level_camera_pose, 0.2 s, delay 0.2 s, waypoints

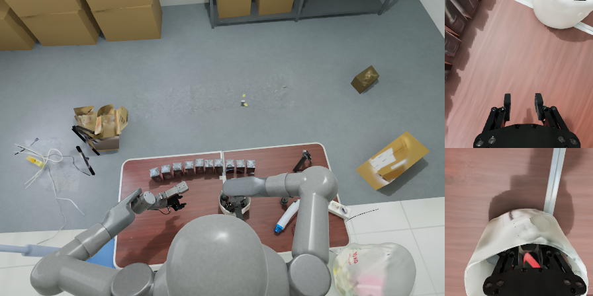R 37 1277 269, 2 100 -8, -98 1 -18, 28. L -225 1214 289, 44 87 24, 48 0 -88, 34. Camera 1369, -2 90 43, 100 2 0
R509819317502600492402501482028 L444804322544587524548500412034

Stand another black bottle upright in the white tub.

R510817317502600492402501482028
